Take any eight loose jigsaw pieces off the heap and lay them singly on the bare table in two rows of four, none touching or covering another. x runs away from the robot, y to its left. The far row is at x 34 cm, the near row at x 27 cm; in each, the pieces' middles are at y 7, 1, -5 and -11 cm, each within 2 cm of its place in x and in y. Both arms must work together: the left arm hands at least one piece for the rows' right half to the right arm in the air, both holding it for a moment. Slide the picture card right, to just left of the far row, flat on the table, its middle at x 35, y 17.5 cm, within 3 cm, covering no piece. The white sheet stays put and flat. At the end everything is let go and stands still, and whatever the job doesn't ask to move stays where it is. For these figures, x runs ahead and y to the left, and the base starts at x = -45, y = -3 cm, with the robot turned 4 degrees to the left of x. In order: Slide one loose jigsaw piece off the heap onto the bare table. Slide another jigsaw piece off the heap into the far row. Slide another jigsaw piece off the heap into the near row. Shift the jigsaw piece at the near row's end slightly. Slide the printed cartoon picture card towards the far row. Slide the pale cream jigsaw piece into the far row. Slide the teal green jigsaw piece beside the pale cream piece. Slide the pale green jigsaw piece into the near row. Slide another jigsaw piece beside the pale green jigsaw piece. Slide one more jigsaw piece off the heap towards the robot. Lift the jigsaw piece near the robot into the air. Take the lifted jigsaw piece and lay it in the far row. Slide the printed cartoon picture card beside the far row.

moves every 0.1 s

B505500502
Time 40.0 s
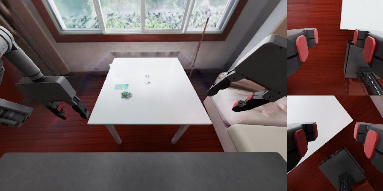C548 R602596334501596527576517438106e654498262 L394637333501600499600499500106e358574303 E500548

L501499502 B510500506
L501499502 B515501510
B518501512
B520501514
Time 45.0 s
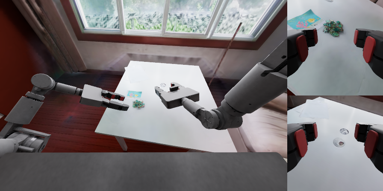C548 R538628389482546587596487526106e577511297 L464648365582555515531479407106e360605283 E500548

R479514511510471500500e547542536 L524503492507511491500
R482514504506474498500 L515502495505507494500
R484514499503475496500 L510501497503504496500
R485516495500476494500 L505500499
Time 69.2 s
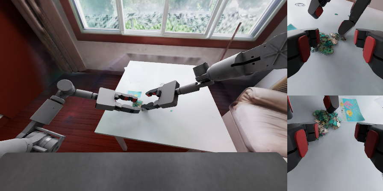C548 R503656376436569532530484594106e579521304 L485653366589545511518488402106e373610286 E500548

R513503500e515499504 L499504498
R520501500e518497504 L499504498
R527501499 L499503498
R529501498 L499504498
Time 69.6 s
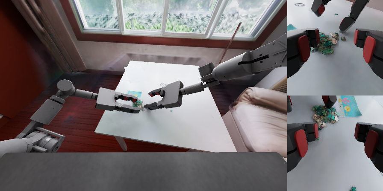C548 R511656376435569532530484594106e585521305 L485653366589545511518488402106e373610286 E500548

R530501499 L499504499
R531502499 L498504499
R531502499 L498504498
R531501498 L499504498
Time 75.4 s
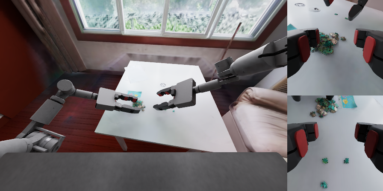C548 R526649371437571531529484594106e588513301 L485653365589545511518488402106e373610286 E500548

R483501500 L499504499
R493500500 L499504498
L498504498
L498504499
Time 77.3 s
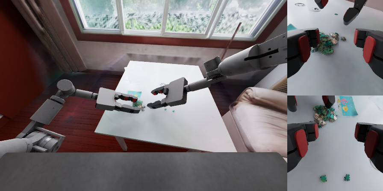C548 R514650376437571532529484594106e580516301 L485653366589545511518488402106e373610286 E500548

R465504514501501501500 L499504498
R474504510 L499504499
R483504506 L499504499
R491507501 L499504498
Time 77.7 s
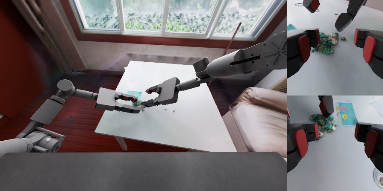C548 R503651380437570533530483594106e575520302 L485653366589545511518488402106e374610286 E500548

R497509501e507506505 L498504498
R500509500e510505506 L498504499
R501508500 L499504498
R502506500 L499504498
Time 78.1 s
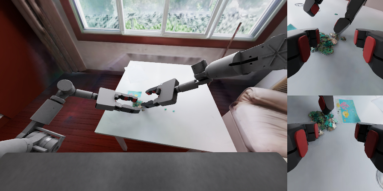C548 R503655380437570533530483594106e577522303 L485653366589545511518488402106e374610286 E500548

R502504499 L499503499
R504504498 L498504499
R506504498 L498504498
R508503499 L499504498
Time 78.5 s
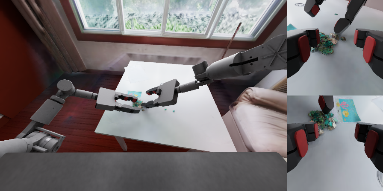C548 R504655380436570533531484594106e578522304 L485653366589545511518488402106e374610286 E500548

R509503498e512500503 L499504498
R509503498e512499503 L498504499
R510502498 L499504499
R510501498 L499504498
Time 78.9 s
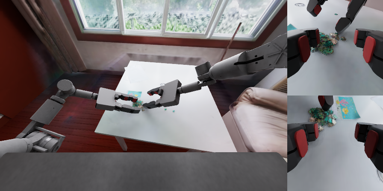C548 R507656379436569533531484594106e582522305 L485653366589545511518488402106e374610286 E500548

R510501497 L498504498
R507501498 L499504498
R503501500 L499504499
L498504499
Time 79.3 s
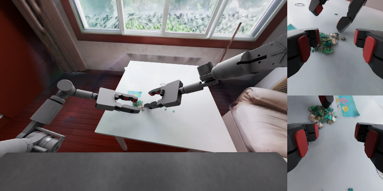C548 R510656379436569533531484594106e584521305 L485653366589545511518488402106e374610286 E500548

L498504498
L499504498
L499504499
L498503499
L499503498
L499504498
L498504499
L498504499
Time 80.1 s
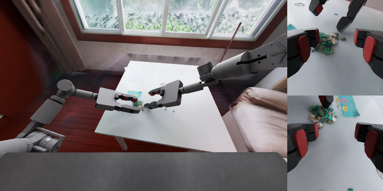C548 R509656379436569533531484594106e584521305 L485653365589545511518488402106e374610286 E500548

L499504498
L499504498
R500495500 L499504499
R499490500 L499504499
R497490500 L498504498
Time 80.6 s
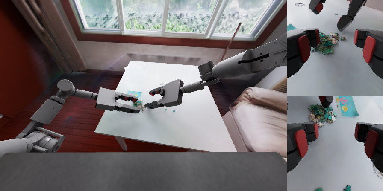C548 R510654379437570533530483594106e583520304 L485653366589545511518488402106e374610286 E500548

R494489502500500500500 L498504498
R487494503 L499504499
R480498505 L499503499
R483502504 L499503499
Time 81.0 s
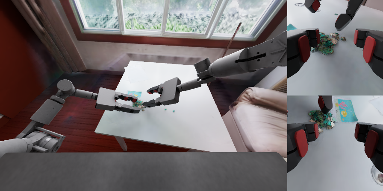C548 R505653380437570533529482594106e580520303 L485653366589545511518488402106e374610286 E500548

R489505502 L499504498
R495507501 L498504498
R498507500 L498504498
R499507499 L499504499
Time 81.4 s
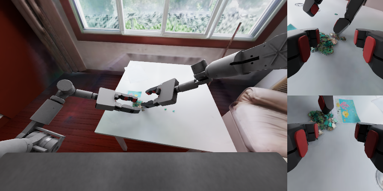C548 R503655380437570533530483594106e579522304 L485653366589545511518488402106e373610286 E500548

R498507499 L499504499
R503505500 L499503498
R506503500e511501504 L499504498
R509502498e513499503 L499504498
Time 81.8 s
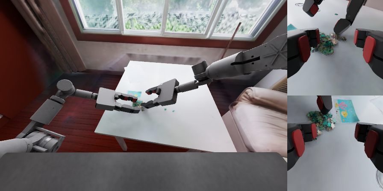C548 R503655381436569534531484594106e581523305 L485653366589545511518488402106e373610286 E500548

R512502497 L499504498
R512502497 L499504498
R511501498 L499504498
R507502499 L498504499
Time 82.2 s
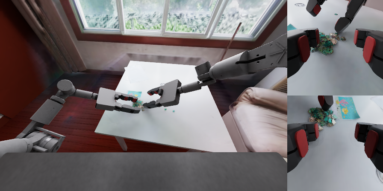C548 R507656380436569533531484594106e584522306 L485653365589545511518488402106e374610286 E500548

R503501500 L498504499
L498504498
L499504498
L499504499
L498504499
L499504498
L499504498
L498503499
L498503499
L499504498
L499504498
L498504499
R500497500 L498504499
R500493501 L499504498
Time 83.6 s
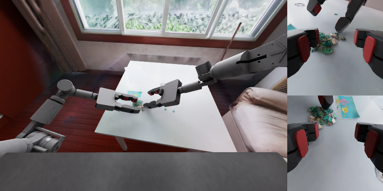C548 R508656380436570533530483594106e584522305 L485653365589545511518488402106e374610286 E500548

R498492500499499499500 L499504498
R494492500 L498504499
R491495500 L499504499
R490498500 L499504498
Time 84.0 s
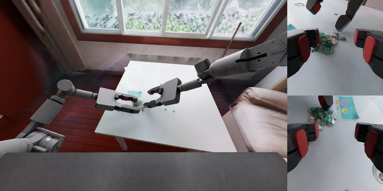C548 R507654380437571532529483594106e582520304 L485653365589545511518489402106e374610286 E500548

R494499500 L498504499
R498499499 L498504499
L499503498
L499503498
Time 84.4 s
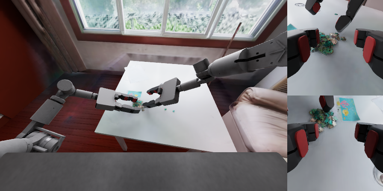C548 R506654380437571532529483594106e581520304 L485653366589545511518488402106e374610286 E500548

L499504499
L499504498
L498504498
L498504498
L499504499
L499504499
L499504498
L499504498
L498504498
R500500505 L498503499
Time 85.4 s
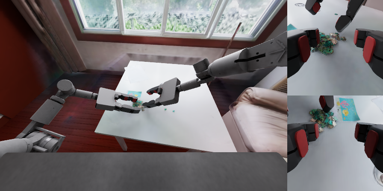C548 R506654380437571532529483594106e581520304 L485653366589545511518489402106e374610286 E500548

R501501510501501500500 L499503499
R501503509 L499504498
R501505507 L499504498
R501506502 L499504499
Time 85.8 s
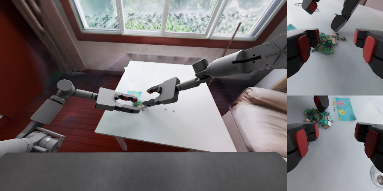C548 R506655384437570533530482594106e581522305 L485653366589545511518488402106e374610286 E500548

R502506498 L499504499
R502505494 L499504498
R502503492 L498504498
R504502491 L498504499
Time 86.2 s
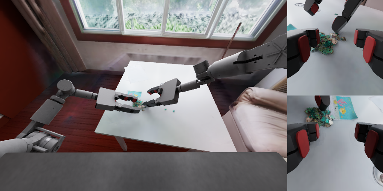C548 R507656382437570534531483594106e583522305 L485653366589545511518489402106e374610286 E500548

R507502491 L499504498
R509502491 L499504498
R509501492 L499504499
R509501493 L498503499
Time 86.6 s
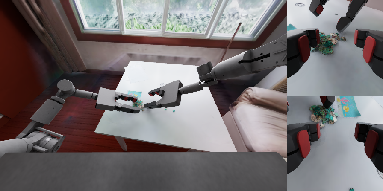C548 R509656378437570533531483594106e585520305 L485653366589545511518489402106e374610286 E500548

R509502494 L498503498
R505502496 L499504498
R502501498 L499504498
R502501500 L498504499
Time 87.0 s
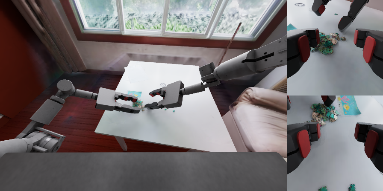C548 R511656377437570533531483594106e587519305 L485653365589545511518488402106e374610286 E500548

R502502500 L499504499
L499504499
L498504498
L498504498
L499504498
L499504499
L498504499
L498504499
L499504498
L499504498
R501495500 L500498499
R500489501 L501492501
R501485503 L501489501
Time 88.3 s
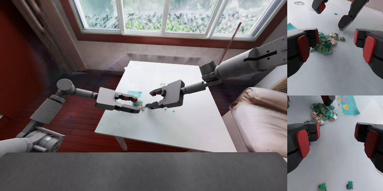C548 R512654377437571533530483594106e586518304 L485652365588546510519486403106e373610286 E500548

R501482505 L502486501
R498488513 L499488499499499501500
R495494520 L495492498
R491497531 L484495495
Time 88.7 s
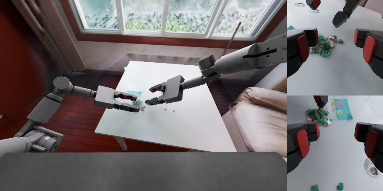C548 R511649384437570534531483594106e583519304 L484648364587547510520485403106e371609286 E500548

R488498538 L476496492
R481500535 L470497490
R475503528 L468497489
R466504519 L476498492
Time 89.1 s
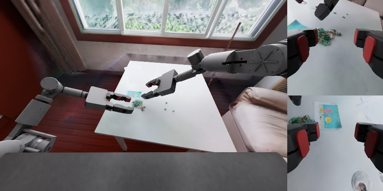C548 R502648398438570534531482593106e576529306 L472647361587548511520484403106e365609282 E500548

R461505512 L486499495
R466506506 L494499498
R474505504
R485507501
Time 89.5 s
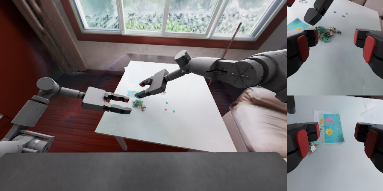C548 R489650401437570533530483594106e570538306 L469647360587548510520484403106e363609281 E500548

R494508500
R498505500
R500503500
hold
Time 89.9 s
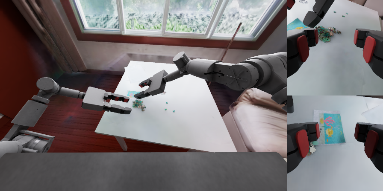C548 R488652401437570533530483594106e569540306 L470647360587548510520484403106e363609281 E500548

hold
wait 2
R501503499499500501500
R502507499
R505506500
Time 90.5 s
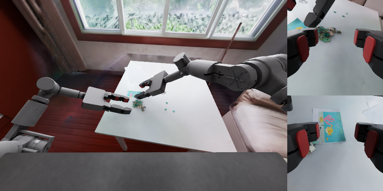C548 R489654401437570533530484594106e570541307 L470647360587548510520484403106e363609281 E500548

R507503500
R509501501
R510500502
R510500502
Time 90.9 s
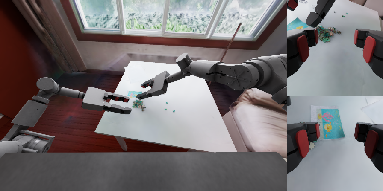C548 R492655401437570533530483594106e572541308 L470647360587548510520484403106e363608281 E500548

R510500502
R509502501
R509504501
R508505501
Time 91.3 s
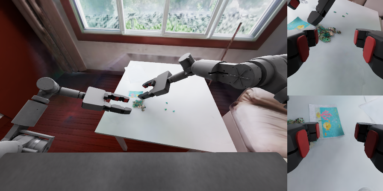C548 R497655402437570533530483594106e574541309 L470647360587548510520484403106e363609281 E500548

R508505501
R510504500
R513503500e512498504
R513502499e512497504
